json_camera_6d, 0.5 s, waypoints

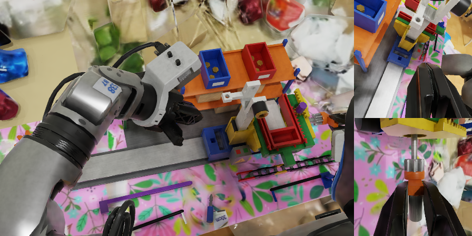R 289 7 751, -47 -25 84, -9 -94 -33, 14. L 29 -3 603, 69 17 70, 51 58 -64, 0. Camera 715, 10 -45 -89
{"right": {"position": [0.289, 0.007, 0.751], "rotation": [-0.877, 0.231, -0.421, -0.089, -0.940, -0.330], "gripper": 0.014}, "left": {"position": [0.029, -0.003, 0.603], "rotation": [0.514, -0.797, -0.316, 0.506, 0.579, -0.639], "gripper": 0.000}}

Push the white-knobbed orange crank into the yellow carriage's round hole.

{"right": {"position": [0.290, 0.008, 0.751], "rotation": [-0.880, 0.232, -0.414, -0.093, -0.940, -0.328], "gripper": 0.000}, "left": {"position": [0.018, 0.016, 0.623], "rotation": [0.522, -0.775, -0.356, 0.496, 0.616, -0.613], "gripper": 0.000}}
